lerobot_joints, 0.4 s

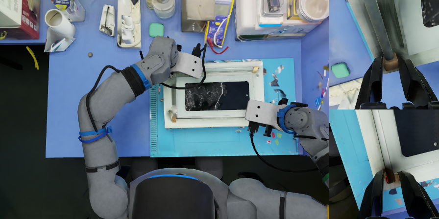R joints -31 -115 45 -30 49 13 45, 189 -218 138, 13 32 -94, 97 -21 7, 22. L joints -105 29 -95 22 -32 38 -71, 312 11 131, -5 -12 -99, -96 27 2, 20. Camera 146 8 847, 8 4 -100, 0 -100 -4
{"right_j1.pos": -30.9, "right_j2.pos": -114.6, "right_j3.pos": 45.4, "right_j4.pos": -30.1, "right_j5.pos": 48.6, "right_j6.pos": 12.7, "right_j7.pos": 45.3, "right_grip.pos": 27, "left_j1.pos": -104.8, "left_j2.pos": 29.4, "left_j3.pos": -95.0, "left_j4.pos": 22.1, "left_j5.pos": -31.8, "left_j6.pos": 37.9, "left_j7.pos": -71.4, "left_grip.pos": 25}

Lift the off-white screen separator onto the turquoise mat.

{"right_j1.pos": -30.3, "right_j2.pos": -112.9, "right_j3.pos": 45.8, "right_j4.pos": -29.9, "right_j5.pos": 47.4, "right_j6.pos": 13.5, "right_j7.pos": 44.7, "right_grip.pos": 0, "left_j1.pos": -103.9, "left_j2.pos": 29.1, "left_j3.pos": -95.2, "left_j4.pos": 22.5, "left_j5.pos": -31.8, "left_j6.pos": 37.4, "left_j7.pos": -70.4, "left_grip.pos": 0}
